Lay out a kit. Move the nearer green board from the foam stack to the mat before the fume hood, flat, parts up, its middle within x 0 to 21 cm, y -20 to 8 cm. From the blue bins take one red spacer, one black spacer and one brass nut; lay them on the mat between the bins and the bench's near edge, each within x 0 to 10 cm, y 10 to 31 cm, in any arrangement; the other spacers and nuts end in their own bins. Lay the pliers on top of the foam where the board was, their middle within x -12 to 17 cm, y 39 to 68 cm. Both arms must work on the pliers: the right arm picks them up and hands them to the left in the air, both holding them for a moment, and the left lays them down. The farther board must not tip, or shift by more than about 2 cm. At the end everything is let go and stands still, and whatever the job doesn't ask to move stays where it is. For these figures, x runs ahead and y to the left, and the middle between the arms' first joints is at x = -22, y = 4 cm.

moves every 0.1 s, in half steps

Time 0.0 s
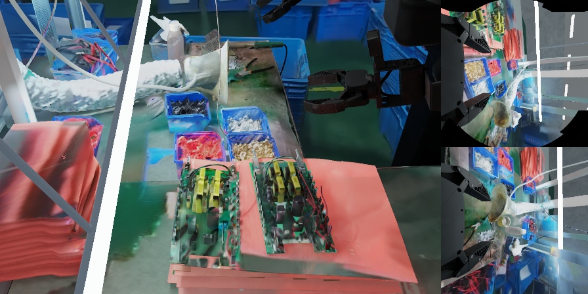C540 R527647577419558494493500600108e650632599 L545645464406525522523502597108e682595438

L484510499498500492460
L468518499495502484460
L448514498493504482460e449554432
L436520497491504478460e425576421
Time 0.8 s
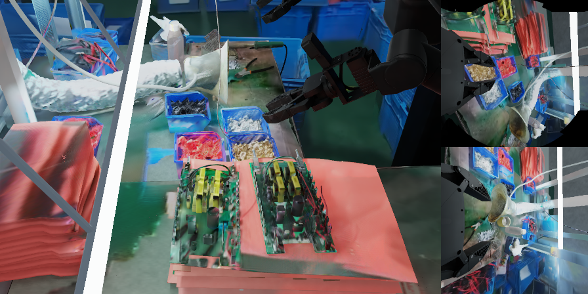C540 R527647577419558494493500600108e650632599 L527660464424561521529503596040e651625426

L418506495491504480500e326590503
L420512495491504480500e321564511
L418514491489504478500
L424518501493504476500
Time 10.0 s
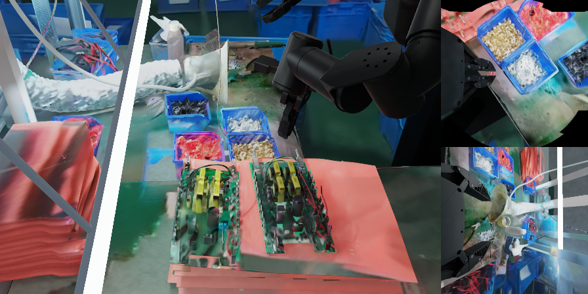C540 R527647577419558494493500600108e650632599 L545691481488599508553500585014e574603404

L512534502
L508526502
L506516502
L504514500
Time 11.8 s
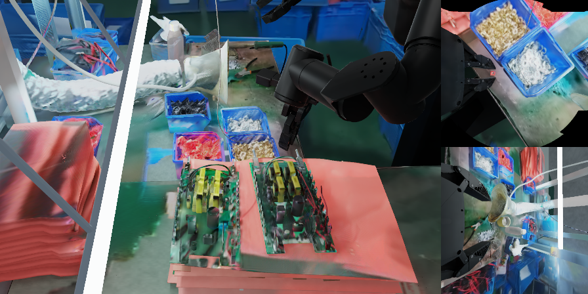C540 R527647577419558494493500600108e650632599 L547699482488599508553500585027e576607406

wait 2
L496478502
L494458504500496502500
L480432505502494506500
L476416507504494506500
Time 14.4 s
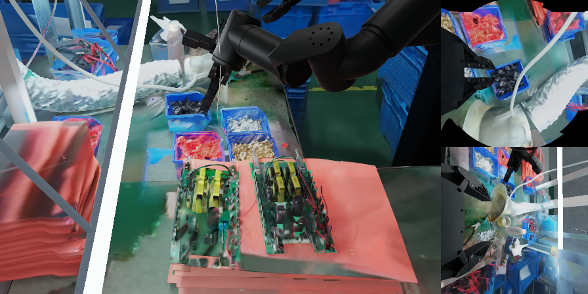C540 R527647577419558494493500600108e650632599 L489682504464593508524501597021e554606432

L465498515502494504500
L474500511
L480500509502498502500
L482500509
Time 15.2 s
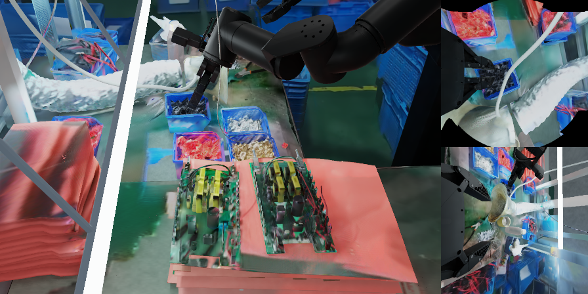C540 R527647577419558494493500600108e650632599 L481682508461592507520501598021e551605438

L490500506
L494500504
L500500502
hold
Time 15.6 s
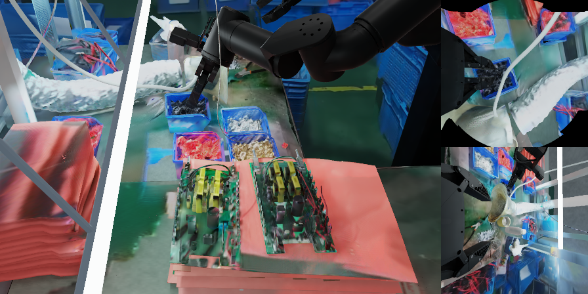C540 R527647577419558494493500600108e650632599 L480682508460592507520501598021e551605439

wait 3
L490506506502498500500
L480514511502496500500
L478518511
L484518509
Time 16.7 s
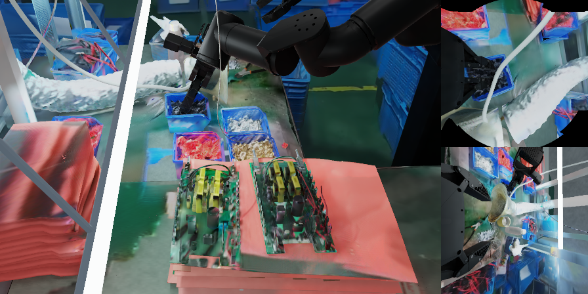C540 R527647577419558494493500600108e650632599 L474687510459591507518500598021e550606445

L500512504
L500516502
L500516502
L502510502500498498478
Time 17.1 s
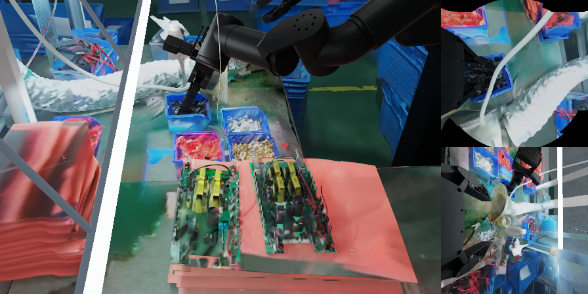C540 R527647577419558494493500600108e650632599 L473689510459591507517500598018e550606446

L504508500500500498478
L508508502502500498486
L508508502500500498489
L508508502500500498489
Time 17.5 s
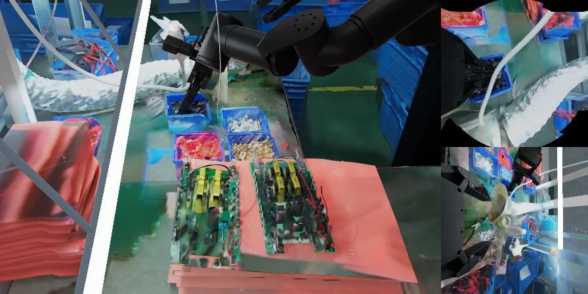C540 R527647577419558494493500600108e650632599 L473689510459591507517500599011e550606446

L508508502500500498489
L508508502
L508508500
L508508500
L508508500
L508508500
L508508500
L506508500
L506508500
L506508500
L518492499
L528476495500502498490
L536460493500504500490
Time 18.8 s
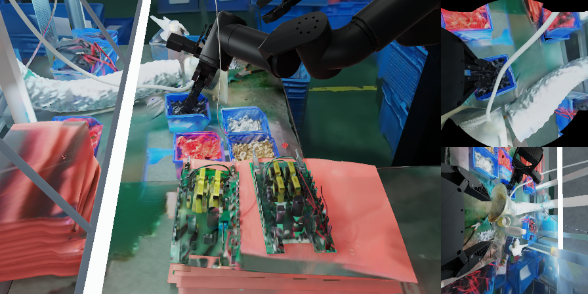C540 R527647577419558494493500600108e650632599 L477686510460591507518500598011e551606442

L542452492500504500490
L554468492502506500490
L560482490502506500490
L567496489500506498490
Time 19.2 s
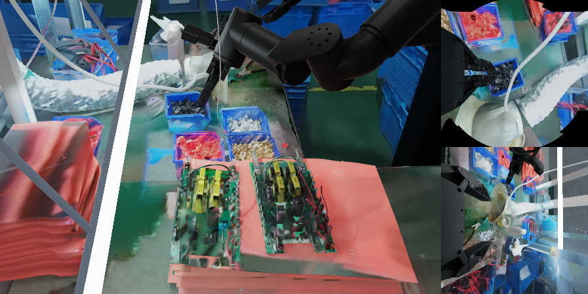C540 R527647577419558494493500600108e650632599 L489680507460591509522500598011e555607432

L567498489
L567500487502504500490
L569502489502506498490
L567502487500506498490e535518465
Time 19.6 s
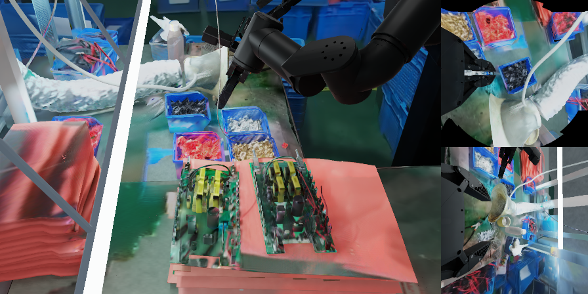C540 R527647577419558494493500600108e650632599 L502680504461592510525500597011e561610424

L567500489500506500490e535516467
L569500487
L567500487500504500490
L569502487500506498490
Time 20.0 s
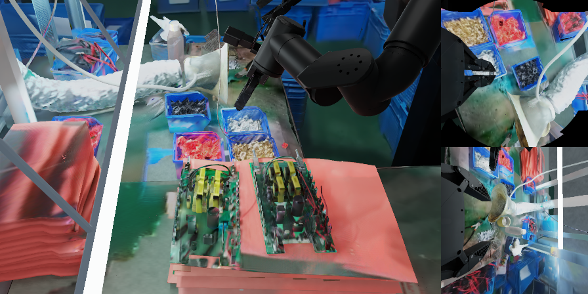C540 R527647577419558494493500600108e650632599 L516680502461591512529500596011e568612417

L569502487500506498490
L569502485
L569502487500506500490
L571504487500506498490
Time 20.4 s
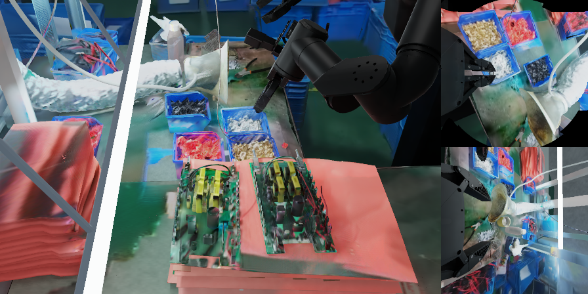C540 R527647577419558494493500600108e650632599 L529680499462591513533500595011e574612410

L571502487500506498490
L569510487
L567516487500504498490
L557536488500506498490
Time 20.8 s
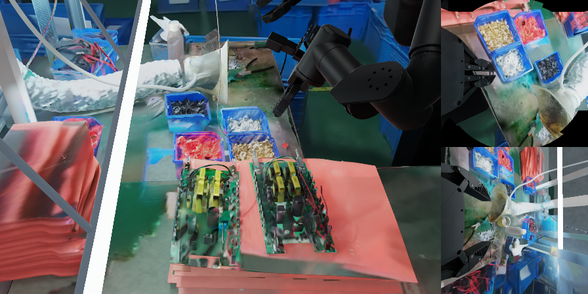C540 R527647577419558494493500600108e650632599 L542682496462591515536500593011e581611406

L540548494
L526536495
L516532497
L508532496500502500490
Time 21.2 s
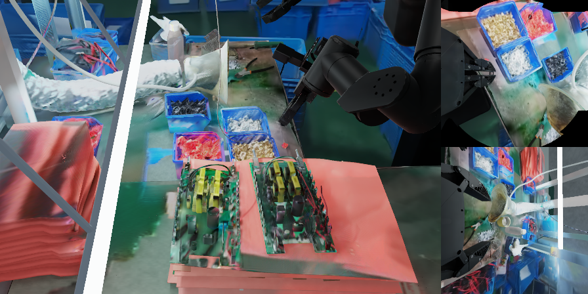C540 R527647577419558494493500600108e650632599 L546689495462591515538500593011e584613405

L512534496
L510526498
L508516500
L504514502
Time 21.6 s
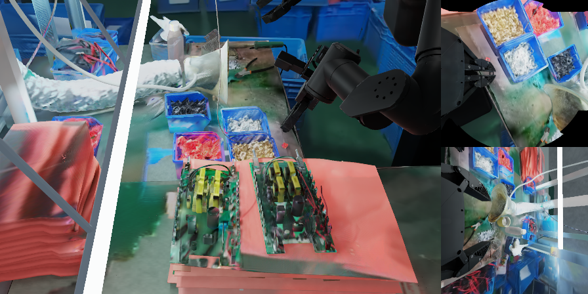C540 R527647577419558494493500600108e650632599 L547694495463592515538500592011e585614405

L502514502
L502516502
L504516504
L504516502
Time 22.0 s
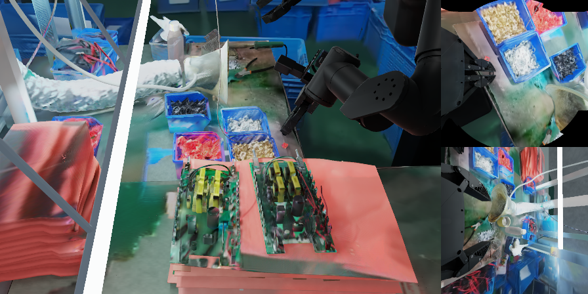C540 R527647577419558494493500600108e650632599 L547697495463592515538500592011e586615405

L504512502
L502506502
hold
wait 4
L500500500500500500517
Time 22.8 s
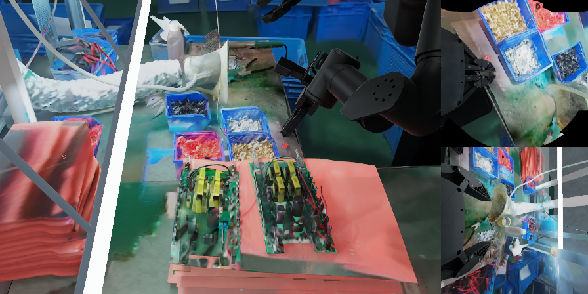C540 R527647577419558494493500600108e650632599 L547698495463592515538500592012e586615406

L500500500500500500517
L500500500500500500514
L500500500500500500506
hold
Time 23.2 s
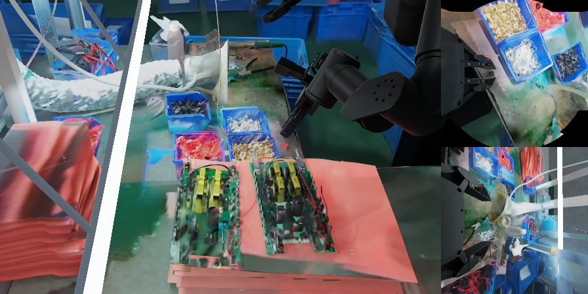C540 R527647577419558494493500600108e650632599 L547698495463592515538500592027e586615406

hold
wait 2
L498478498498504498500
L496456496496508496500
L480426487496516498500
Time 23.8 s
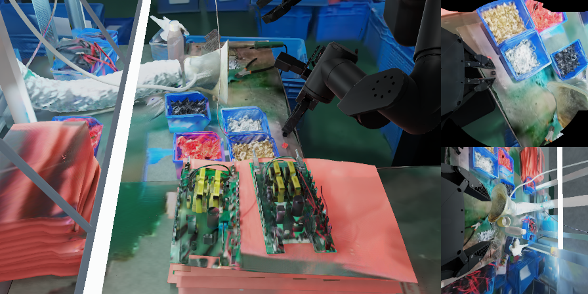C540 R527647577419558494493500600108e650632599 L549693494468593516543500590027e584612405

L477412481494522498500
L465430467490526500490
L462456460488532498490
L460480452488534494493
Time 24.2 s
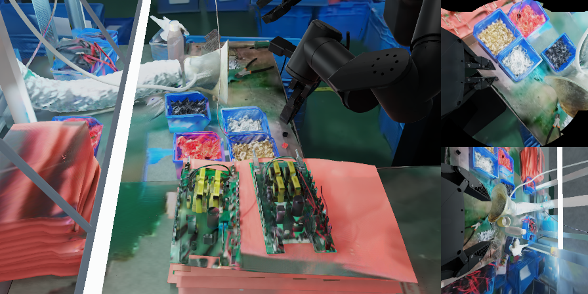C540 R527647577419558494493500600108e650632599 L546682488476596516562502578019e577603402

L456490452488532494500
L458496450486532493500
L462496454488534494500
L462494454488532494500
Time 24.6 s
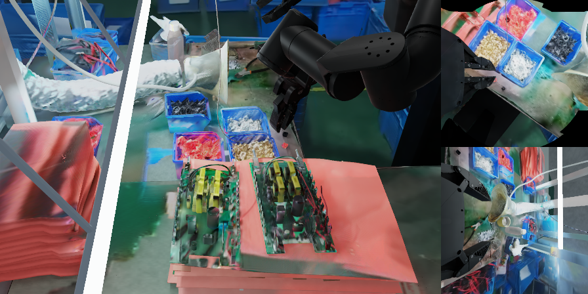C540 R527647577419558494493500600108e650632599 L540682478487598512580503560019e571598404

L462494454488532494500
L464496457488534494500
L468494461488530494500
L479492477494518498500e478462501
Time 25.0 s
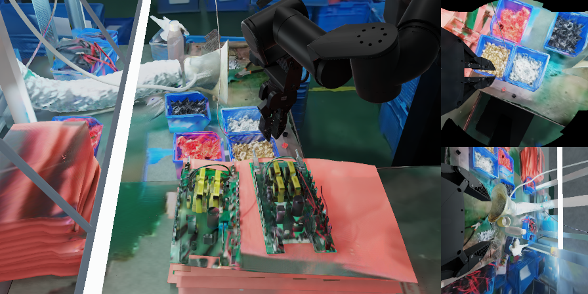C540 R527647577419558494493500600108e650632599 L534682470495600507591502540019e566595406

L485494481494516498500e480452495
L485498471492518496500
L483496477494516498500
L489498482494512498500
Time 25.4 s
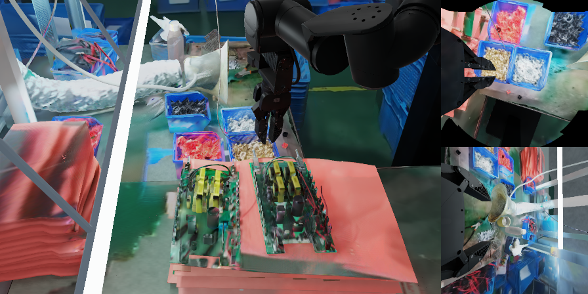C540 R527647577419558494493500600108e650632599 L531682466498600503596501530019e563587406

L493498484496510500500e488462500
L492498488498510500500e488460500
L491496482496510498500
L489496484494508498500
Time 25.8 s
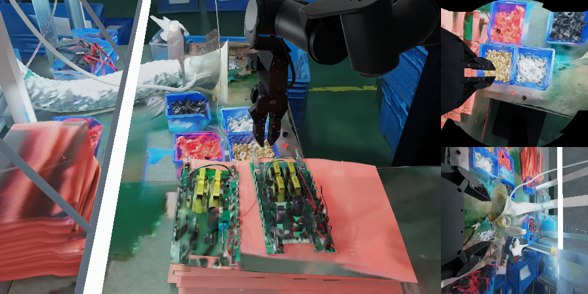C540 R527647577419558494493500600108e650632599 L530682463500600501597499523019e561581406

L492498488496508500500
L494498494
Le496486502
Le496488502
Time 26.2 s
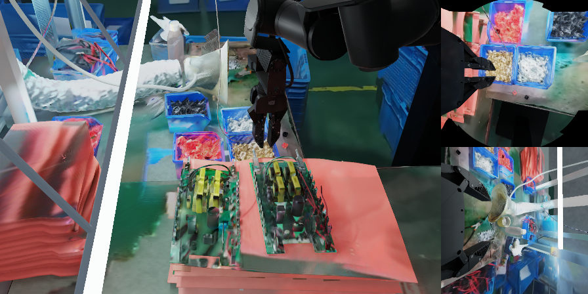C540 R527647577419558494493500600108e650632599 L530682462501600500598499520019e560579406

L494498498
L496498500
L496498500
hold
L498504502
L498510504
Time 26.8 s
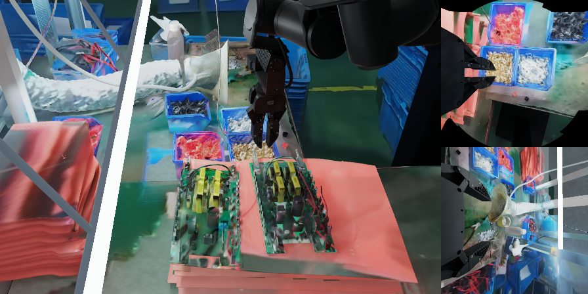C540 R527647577419558494493500600108e650632599 L529683462500600500598500520019e560579407

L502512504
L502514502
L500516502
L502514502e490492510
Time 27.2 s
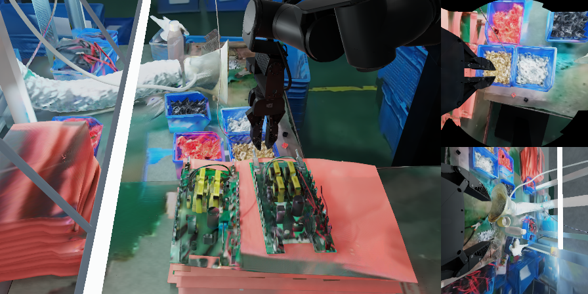C540 R527647577419558494493500600108e650632599 L529685463500600500598500520019e559580408

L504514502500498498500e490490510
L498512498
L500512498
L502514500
